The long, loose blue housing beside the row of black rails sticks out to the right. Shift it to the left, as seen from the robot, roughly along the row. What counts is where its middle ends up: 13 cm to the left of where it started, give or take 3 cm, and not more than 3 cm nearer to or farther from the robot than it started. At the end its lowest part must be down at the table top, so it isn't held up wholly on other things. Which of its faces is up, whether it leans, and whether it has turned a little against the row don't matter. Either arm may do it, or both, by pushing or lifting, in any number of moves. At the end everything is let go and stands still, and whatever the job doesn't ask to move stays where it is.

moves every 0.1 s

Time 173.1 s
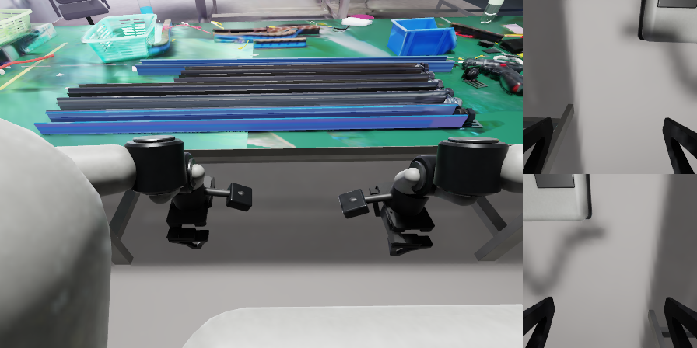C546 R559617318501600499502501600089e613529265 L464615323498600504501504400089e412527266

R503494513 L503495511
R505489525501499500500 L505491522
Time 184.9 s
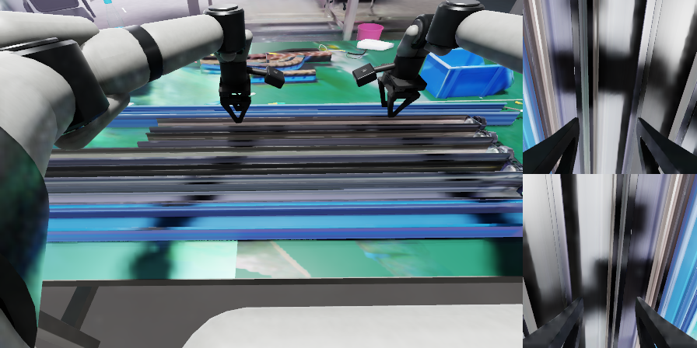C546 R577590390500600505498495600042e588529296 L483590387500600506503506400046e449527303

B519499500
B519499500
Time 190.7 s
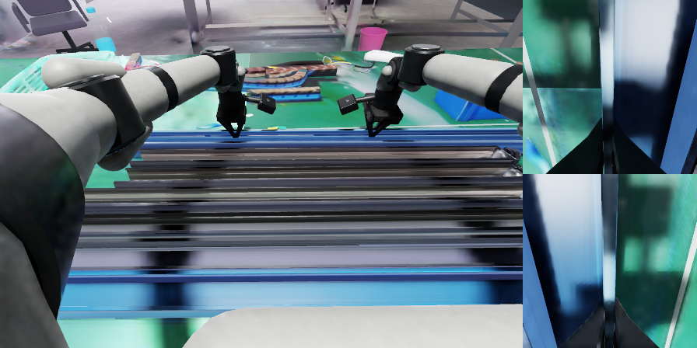C546 R572609390500600506502494600005e584537300 L479609392501600504498504400005e454537306

R500488503 L500488505
R501489503 L501490504
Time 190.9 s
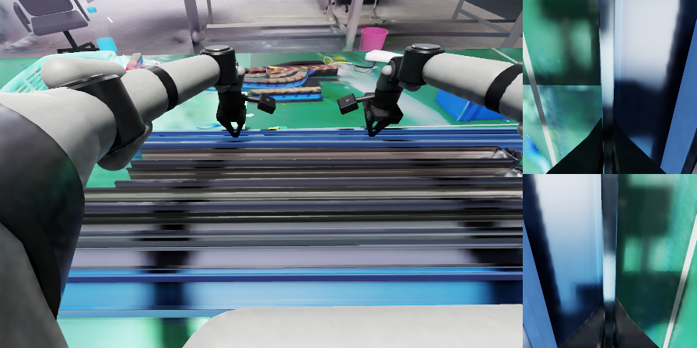C546 R572609391500600506502494600005e584537300 L479609393501600504498504400005e454537306

R501489503 L501490504
R501489503 L500490505
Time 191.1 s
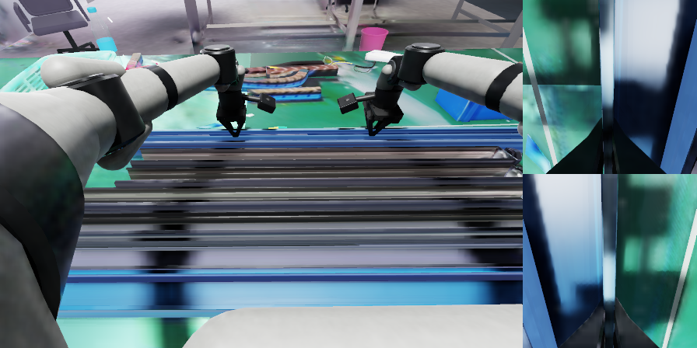C546 R572609391500600506502494600005e584537300 L479609393501600505497505400005e454537306

R501491503 L500491504
R501494502 L501494503
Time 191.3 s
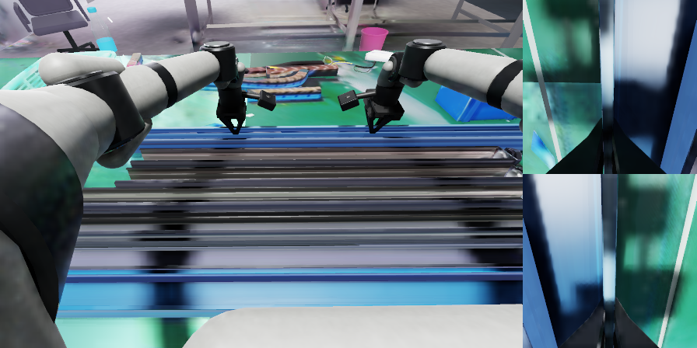C546 R572607391501600506503494600005e584536300 L480607393501600506497506400005e454536306

R501498500 L500497501
L499499501
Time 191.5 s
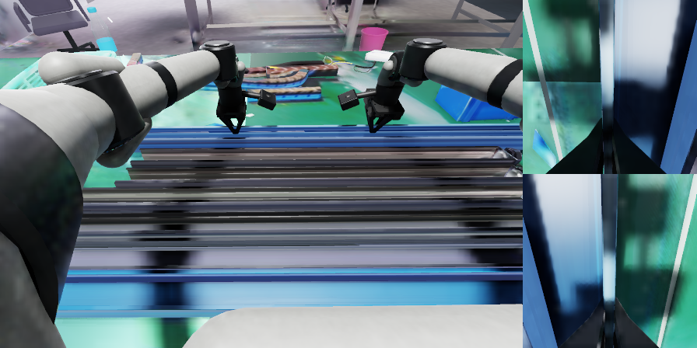C546 R572607391501600506503494600005e584536300 L480607393501600506497506400005e454536306

hold
hold
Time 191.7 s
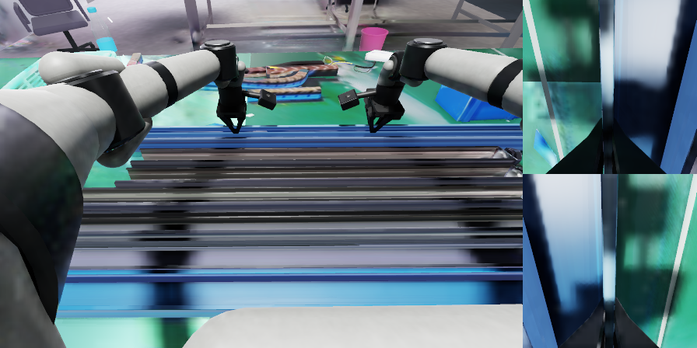C546 R573607391501600506503494600005e584536300 L480607394501600506497506400005e454536306

hold
R493499501 L493500501
